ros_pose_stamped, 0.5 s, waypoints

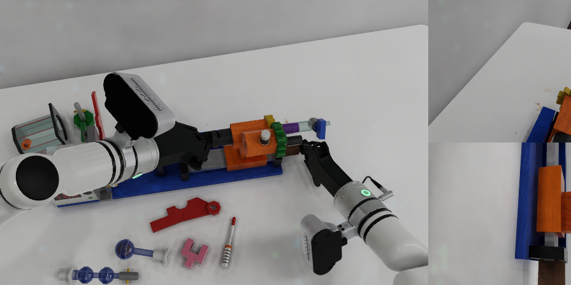R 462 -158 29, 87 24 -42, 40 12 91, 0. L 463 12 105, 39 -67 -63, -86 -50 0, 0. Camera 110 55 785, 45 -7 -89, -15 -99 0
right_pose: {position: {x: 0.4623, y: -0.1575, z: 0.0292}, orientation: {x: 0.508, y: 0.673, z: 0.426, w: 0.327}}
right_gripper: {position: 0.0000}
left_pose: {position: {x: 0.4626, y: 0.0125, z: 0.1045}, orientation: {x: 0.783, y: -0.451, z: 0.372, w: 0.213}}
left_gripper: {position: 0.0000}

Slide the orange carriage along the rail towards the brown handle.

right_pose: {position: {x: 0.4622, y: -0.1556, z: 0.0301}, orientation: {x: 0.505, y: 0.675, z: 0.428, w: 0.327}}
left_pose: {position: {x: 0.4609, y: -0.0038, z: 0.1062}, orientation: {x: 0.781, y: -0.454, z: 0.371, w: 0.216}}
